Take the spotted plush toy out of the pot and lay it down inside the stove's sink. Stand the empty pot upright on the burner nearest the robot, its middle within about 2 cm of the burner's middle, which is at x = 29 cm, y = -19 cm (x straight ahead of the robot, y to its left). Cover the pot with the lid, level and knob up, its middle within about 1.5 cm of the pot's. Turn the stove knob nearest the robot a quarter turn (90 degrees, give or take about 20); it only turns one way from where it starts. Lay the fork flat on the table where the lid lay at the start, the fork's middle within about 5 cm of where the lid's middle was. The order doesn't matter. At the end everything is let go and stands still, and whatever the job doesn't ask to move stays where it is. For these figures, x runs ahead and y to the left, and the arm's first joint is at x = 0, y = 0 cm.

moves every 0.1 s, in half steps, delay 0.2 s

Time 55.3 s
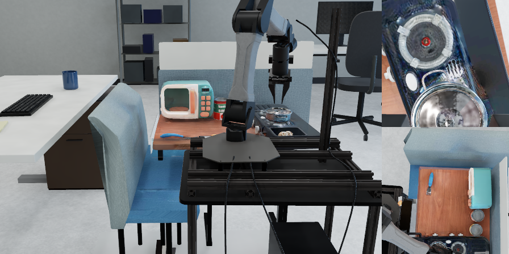C516 R575580603508596525598498479023

R443536482486484489477
R447552484487484485477
R439556482485482485491
R443566480487484485500
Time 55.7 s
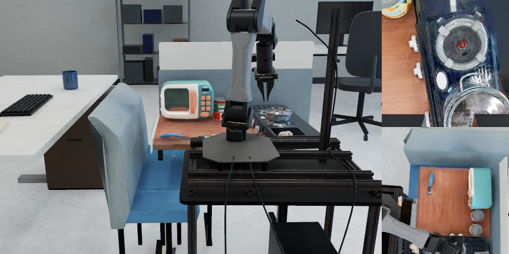C516 R563583605511596526599490494000

R455570480489490486500
R465570477488492488500
R479552475488498492500
R495552474488502496500
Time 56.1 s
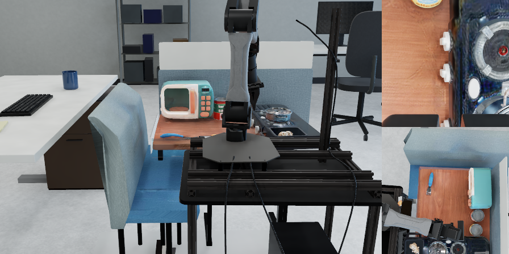C516 R554591606515595526598482507000

R503556474488504498500
R503562472488504500500
R503564468484504499500
R503558468484504501500
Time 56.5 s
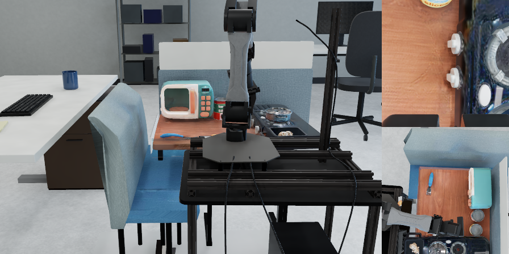C516 R553595607518594528598480507000

R503552470486504501500
R507546468486504501500
R511542464486504501500
R513540465486504501500
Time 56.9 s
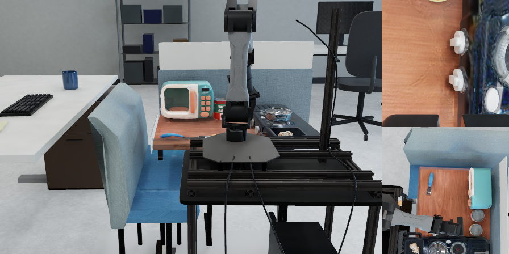C516 R553599606518595527598479507000

R515538465486502501500
R513536467486502501500
R509534466486502501500
R505534468486502501500
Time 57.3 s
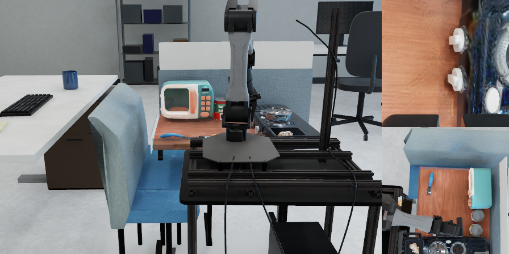C516 R555600606518595527597479507000

R505534468486504501500
R505532470488504502500
R505532470488504502500
R505526472488504502500
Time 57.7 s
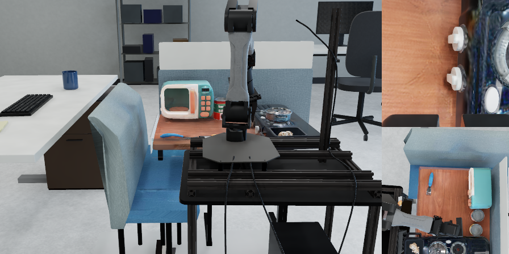C516 R555601605518595526597479508000

R505514484494502502500
R504504494
hold
hold
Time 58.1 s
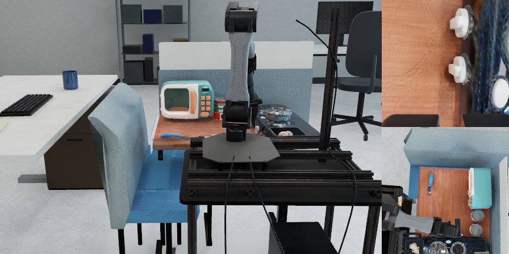C516 R555604602518596522598480507000

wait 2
R500500492496500500500
R501500486494500498500
R501500480490502498500
R501500478490502498500
R501500480490502498500
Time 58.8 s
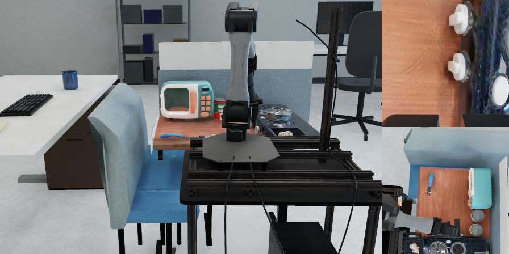C516 R556605601518596520598480508000

R503500482492502496500
R503498478490502496500
R503500480490502496500
R503500482490502496500
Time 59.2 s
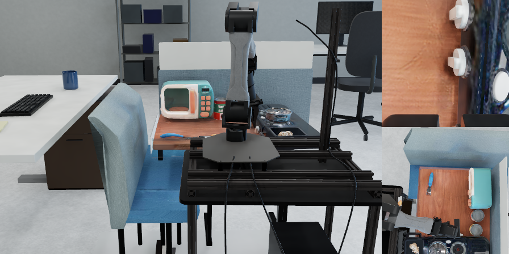C516 R556604600518597519598480508000

R502502490494502498500
R502504496
R500506498
R500506498
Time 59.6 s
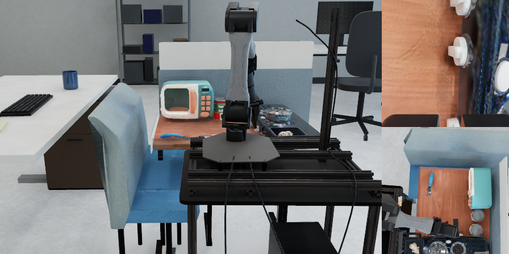C516 R556605597519597514598480508000

R500506498
hold
hold
hold
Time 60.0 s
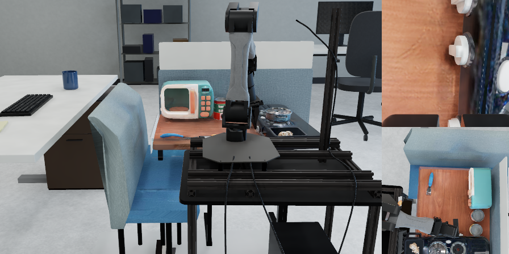C516 R556605597519597513598480509000

hold
R486492503502498500500
R472480505506496500500
R466450511508498500500
R461420518512498500500
R457416526516492501500
R454422538520486501500
R439450520512472504500
R428474503504464508500
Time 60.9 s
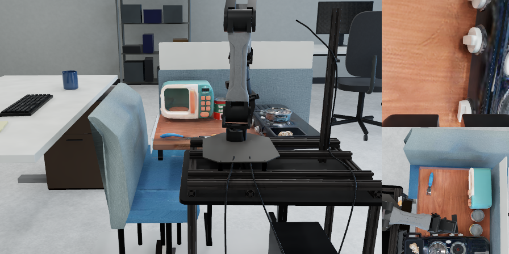C516 R550597595518597514597480514000

R420482499502456512540
R418484493499452514540
R414482493499450514540
R412478494501448514521
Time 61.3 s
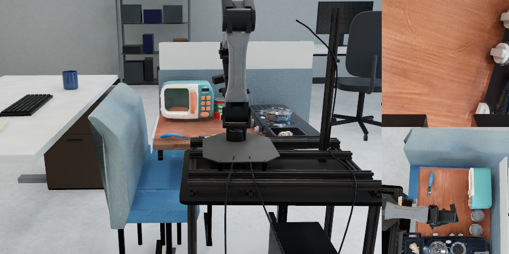C516 R540594595512598515593483533030

R408476494501448514500
R408476492501448516500
R410476492501448516500
R410474496503448516500
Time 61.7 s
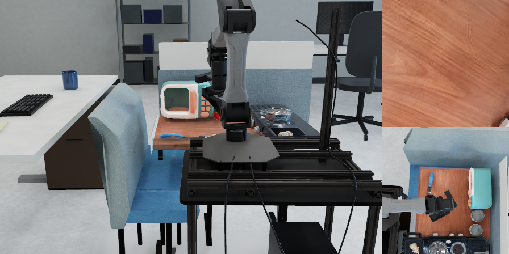C516 R527593593503599515582489556050

R408470498505446516500
R406468500505446518500
R404462502505446518500
R402458508507448518500
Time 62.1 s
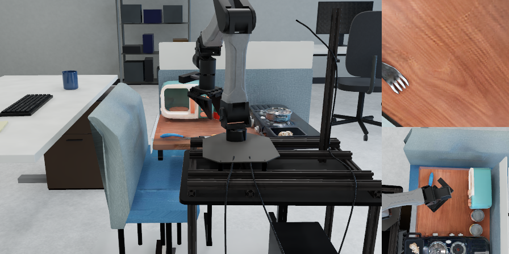C516 R515592590495599511564495576050

R402458508507448520500
R404464506505448518500
R428472505503462516500
R432476503503464514500
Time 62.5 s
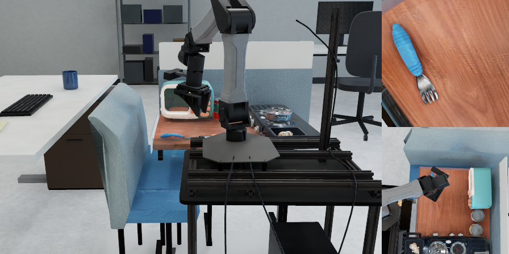C516 R503588589486599509543498590050

R438476501502468512500
R434476501502466512500
R446478504502474512500
R452480502502478510500
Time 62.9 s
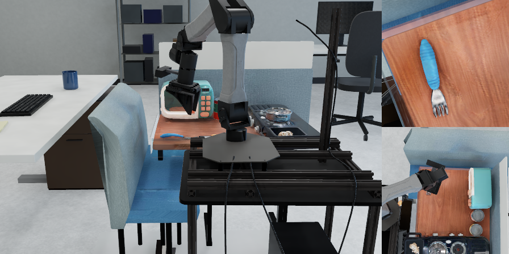C516 R496587589481598506527499596050

R454482502502480510500
R454482502502480510500
R460482502502484508500
R468488503504488508500
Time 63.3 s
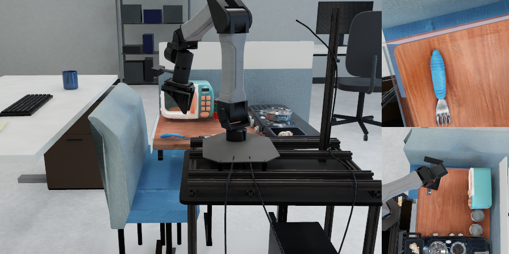C516 R492587588478598504519500598050

R474494501504492508500
R478500499502494506500
R482504493502494506500
R484504491500494504500
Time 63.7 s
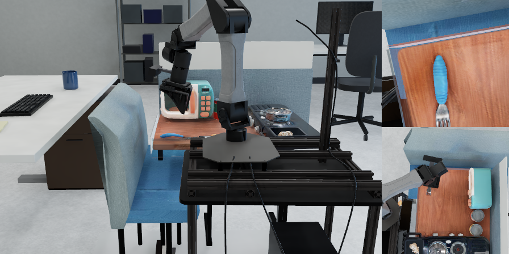C516 R490586589477597504516499599050

R484502489498494504500
R484498491500494504500
R484496493500496504500
R484498491500496504500
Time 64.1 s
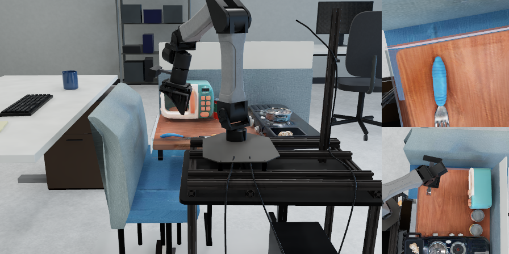C516 R490587589477597504516499599050

R484496493500496504500
R486496493
R492496498
R494496500
R496496500
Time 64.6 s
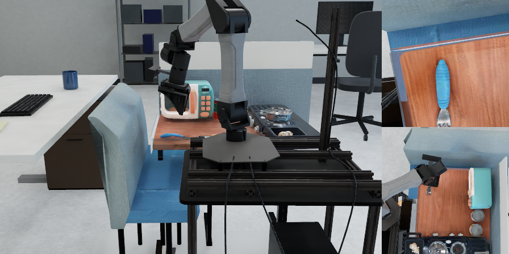C516 R489587588476597503514500599050

hold
hold
hold
hold
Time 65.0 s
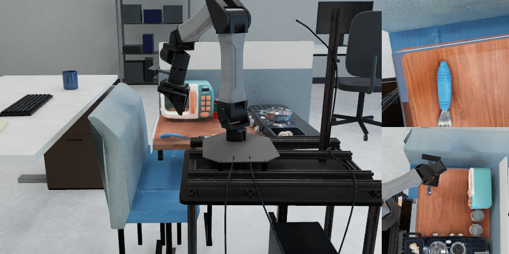C516 R488587587475597503514500599050

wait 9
R496518500498498500500
R492536498496498498500
R486564491494496496500
R485590479488494494500
R493590476486494491500
